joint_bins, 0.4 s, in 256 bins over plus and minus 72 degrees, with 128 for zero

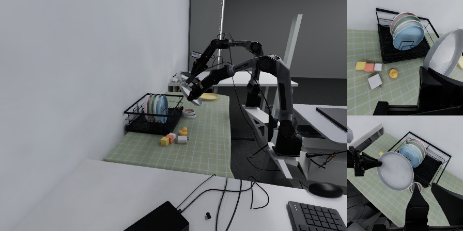R joints 10 91 -85 12 52 -26, 416 -193 316, 53 27 -80, 50 -87 4, 37. L joints -28 107 -77 -27 19 6, 432 6 214, 53 -49 -69, -41 -86 30, 6. Camera 404 1121 576, 10 -92 -39, -99 -11 0

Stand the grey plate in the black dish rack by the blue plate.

128 128 129 128 127 128 91 128 128 128 129 128 127 0
